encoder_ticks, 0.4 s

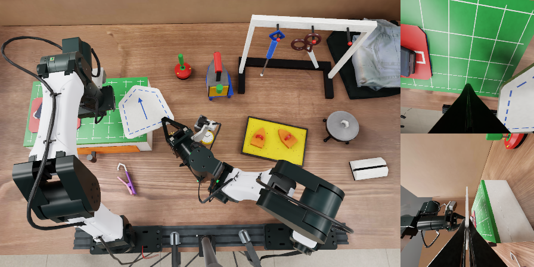R joints 59 107 40 64 22 91, 305 125 177, 81 59 -5, -4 -4 -100, 4. L joints 7 104 92 -76 -1 -1, 340 300 165, 3 1 -100, 15 -99 0, 0. Camera 25 35 903, 32 0 -95, -2 -100 0
2722,3269,2504,2778,2299,3080,4,2130,3230,3098,1178,2041,2039,0

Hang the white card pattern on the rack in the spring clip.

2697,3157,2366,2852,2212,3028,0,2130,3230,3098,1178,2041,2039,0
